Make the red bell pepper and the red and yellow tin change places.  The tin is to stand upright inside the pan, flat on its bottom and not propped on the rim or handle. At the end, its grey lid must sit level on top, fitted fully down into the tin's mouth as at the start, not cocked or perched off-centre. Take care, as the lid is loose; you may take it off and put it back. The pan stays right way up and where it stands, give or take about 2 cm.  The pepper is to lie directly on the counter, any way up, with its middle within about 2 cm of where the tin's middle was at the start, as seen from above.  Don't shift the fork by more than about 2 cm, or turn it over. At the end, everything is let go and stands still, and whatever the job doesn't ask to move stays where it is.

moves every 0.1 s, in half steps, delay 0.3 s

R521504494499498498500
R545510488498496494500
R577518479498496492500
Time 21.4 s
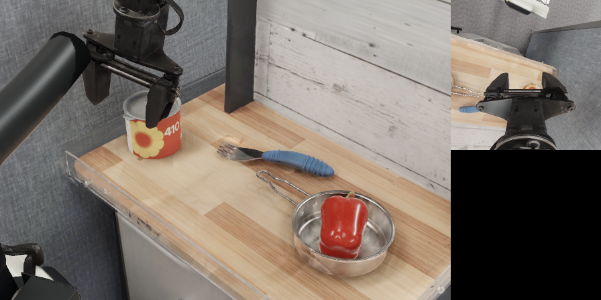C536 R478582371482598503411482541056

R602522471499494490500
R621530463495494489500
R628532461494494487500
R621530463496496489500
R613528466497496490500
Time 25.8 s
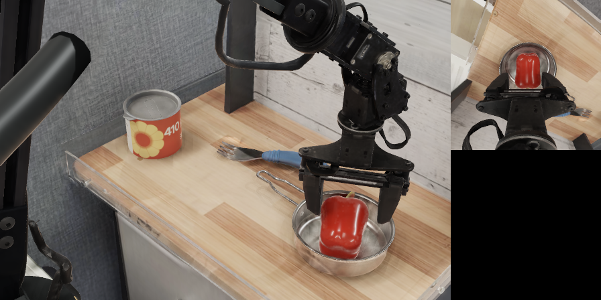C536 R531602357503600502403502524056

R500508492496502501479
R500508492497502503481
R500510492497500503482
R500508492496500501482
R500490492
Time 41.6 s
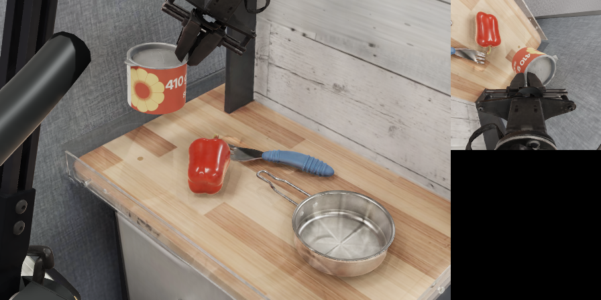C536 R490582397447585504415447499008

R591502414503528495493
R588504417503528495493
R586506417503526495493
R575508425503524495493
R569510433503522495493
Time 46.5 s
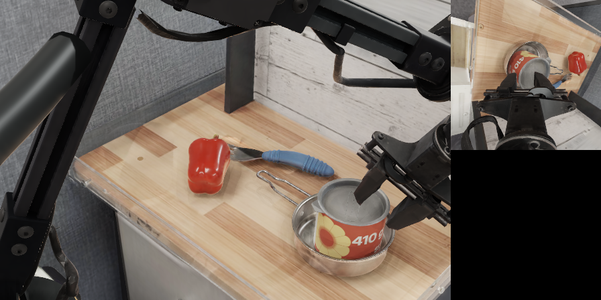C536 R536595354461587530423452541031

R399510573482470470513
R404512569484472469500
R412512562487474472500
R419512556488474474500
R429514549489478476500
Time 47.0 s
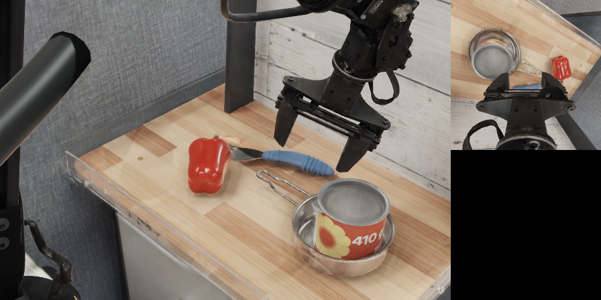C536 R519590366478596515408475531055

R437514546492480480500
R449522539495482483500
R457530532493484485500
R477518515495492491500
R492504502497496497500
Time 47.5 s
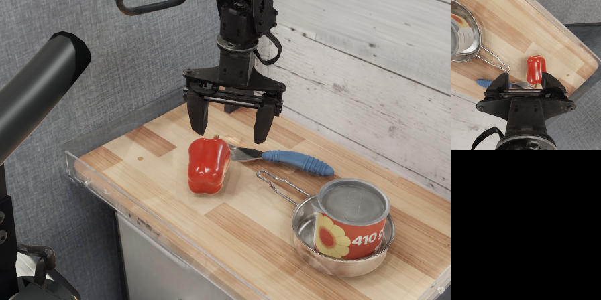C536 R501594379496600504401495516055

R502496499
R502496499
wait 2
R502516499
R499532496
R498544494
R499546496
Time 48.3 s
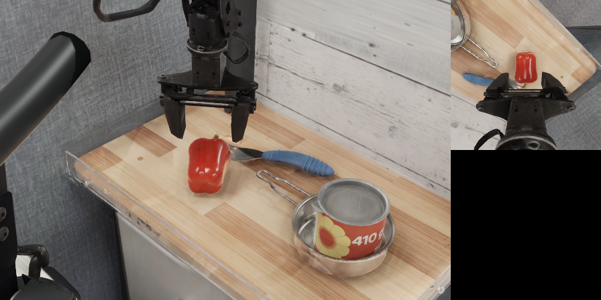C536 R497597382500600502401500511055

R498538499
R500528500
R500516500499500498467
R498508501499500498467
R500502500500500500480
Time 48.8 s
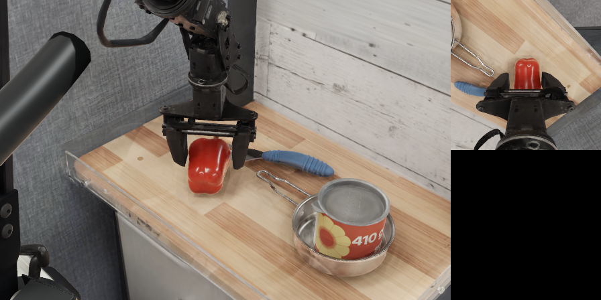C536 R497605381501600502401501511055

R500502500500498500482
R500502500500500500482
R498502501500500500482
R498474501
R498448501
R501462504
R502486506
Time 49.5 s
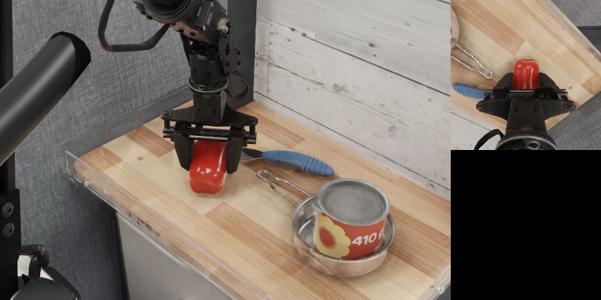C536 R497606381501600502401501512041

R502498506
R502496506
R502496506
R502496506
R502496506
R502496506
R501496504
R503496503
R503496503
R501498504
R502496506
R501498504
R501498504
R503498503
R503496503
R501496504
R501498504
R501498504
R503496503
R503496503
R501498504
R501498504
R501498504
R503496503
R503496503
R487492521
R474486537
R458484555
R448492562
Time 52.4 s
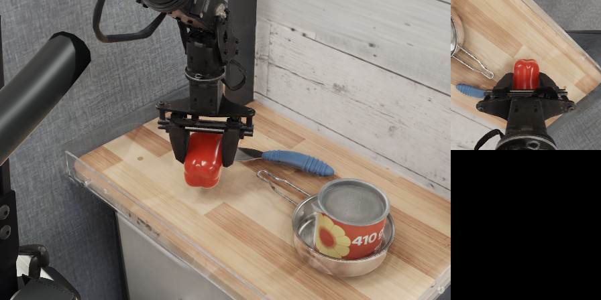C536 R496603379499600499401499512041

R447502560
R450508557
R461518543
R470528532
R485532519
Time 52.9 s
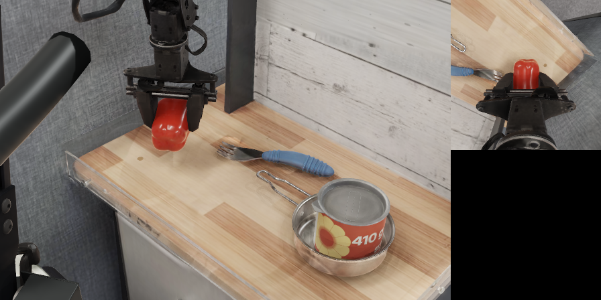C536 R486600393500600501401499512040

R493532511
R498524507
R497516505
R497510505501500498516
R497510503501500498516
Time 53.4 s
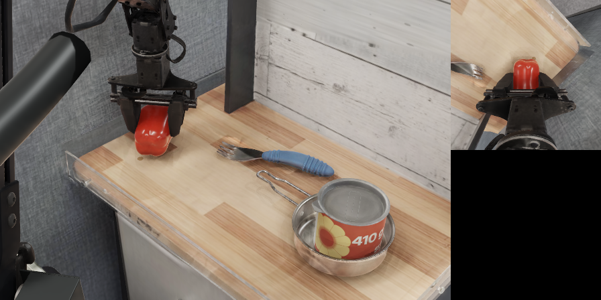C536 R481606398499600500401499511040

R496508501500498500512
R497502503
R499502502
R499500504
R499500504
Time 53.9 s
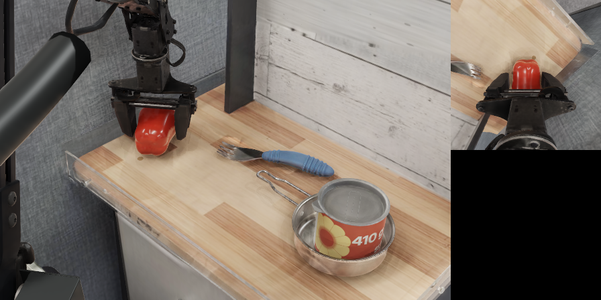C536 R481607398500600501401500512055

R499500502
R497498503
R499498502
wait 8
R498478501
R498456501
R500438500
R502426506
R501430504
R503438503
R503466503
R504490501
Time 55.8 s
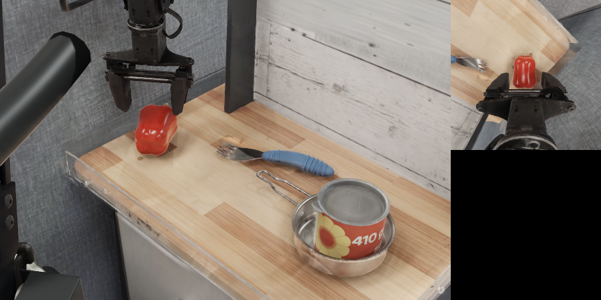C536 R480597398499600499401499511055

R504500499
hold
hold
R504498499
hold
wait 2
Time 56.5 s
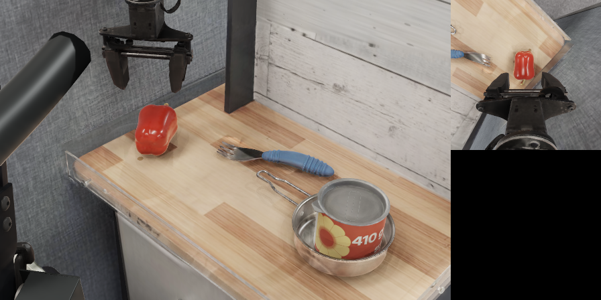C536 R480591399499600500401499511055

hold
hold
hold
hold
hold
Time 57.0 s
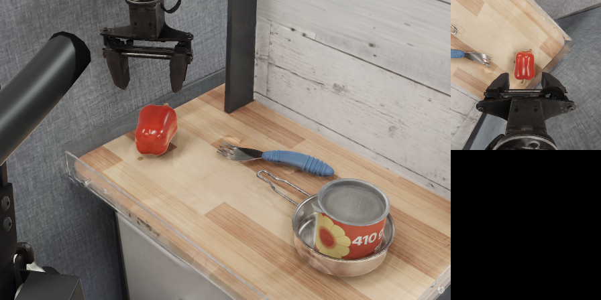C536 R480591399500600500401499511055

hold
hold
hold
hold
hold
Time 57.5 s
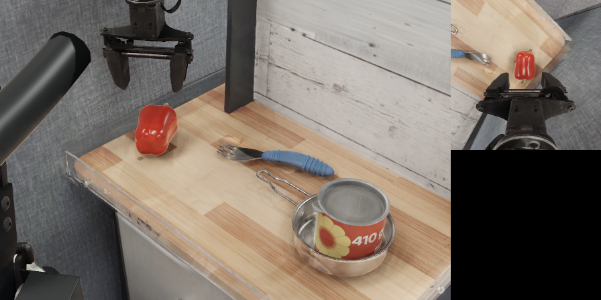C536 R480591399500600500401500510055

done
